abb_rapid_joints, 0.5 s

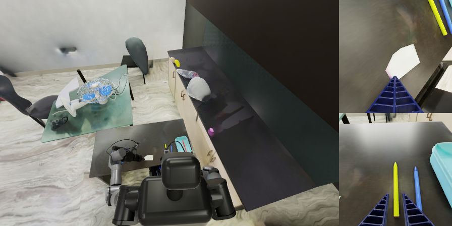R joints -40 -17 77 -98 25 80 -2, 401 20 46, 85 9 -52, 11 -99 0, 26. L joints -18 29 10 -79 64 86 120, 373 226 14, 20 -62 -76, -43 -75 50, 0. Camera -101 28 1259, 62 -4 -78, -6 -100 0
T_ROB_R: MoveAbsJ [-39.9,-17.1,76.5,-98.1,25.1,80.1,-2.5], vmax, fine, tool0;
T_ROB_R: g_MoveTo 25.7;
T_ROB_L: MoveAbsJ [-18.3,28.6,10.0,-79.0,64.4,86.3,120.5], vmax, fine, tool0;
T_ROB_L: g_MoveTo 0.0;

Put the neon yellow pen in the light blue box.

T_ROB_R: MoveAbsJ [-40.0,-15.3,76.8,-90.1,26.0,74.6,0.7], vmax, fine, tool0;
T_ROB_R: g_MoveTo 25.9;
